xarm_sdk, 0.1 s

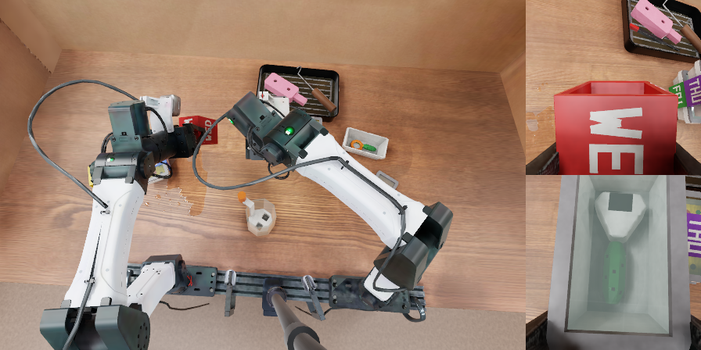R 308 26 241, 51 0 -86, 5 -100 3, 71. L 321 216 234, 67 -36 -66, -10 -91 40, 55. Camera -19 39 858, 37 1 -93, 6 -100 1
right.set_servo_cartesian([307.7, 26.2, 240.7, 178.2, -30.6, 4.0])
right.set_gripper_position(632)
left.set_servo_cartesian([320.8, 216.1, 233.7, 148.7, -39.9, 15.4])
left.set_gripper_position(492)

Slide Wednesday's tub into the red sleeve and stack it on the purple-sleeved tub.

right.set_servo_cartesian([294.4, -3.1, 268.7, 180.0, -34.7, -0.8])
right.set_gripper_position(271)
left.set_servo_cartesian([336.7, 193.8, 250.9, 140.9, -37.9, 18.3])
left.set_gripper_position(126)
